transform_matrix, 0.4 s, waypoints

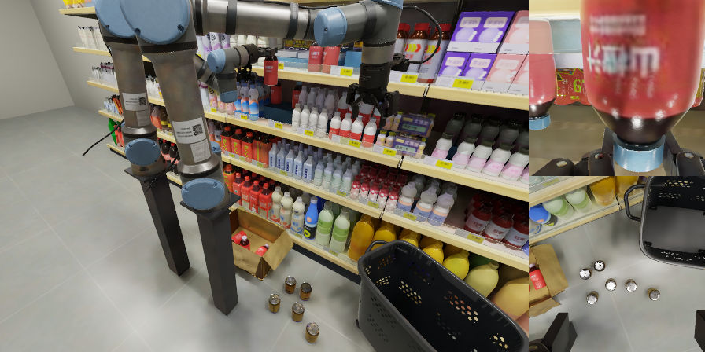R 284 -630 1052, 16 -6 -98, -34 -94 0, 88. L 517 -120 1208, 99 -16 7, 16 99 0, 33. Camera -455 -775 1298, 69 49 -54, 58 -81 0
right matrix: 0.926 -0.342 0.161 0.284 -0.337 -0.940 -0.063 -0.630 0.173 0.004 -0.985 1.052; gripper: 0.088
left matrix: 0.067 0.156 0.986 0.517 -0.006 0.988 -0.156 -0.120 -0.998 0.004 0.067 1.208; gripper: 0.033

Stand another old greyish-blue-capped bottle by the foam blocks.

right matrix: 0.926 -0.343 0.160 0.284 -0.337 -0.939 -0.063 -0.630 0.172 0.005 -0.985 1.052
left matrix: 0.069 0.197 0.978 0.536 -0.015 0.980 -0.196 -0.181 -0.998 -0.001 0.070 1.308; gripper: 0.000
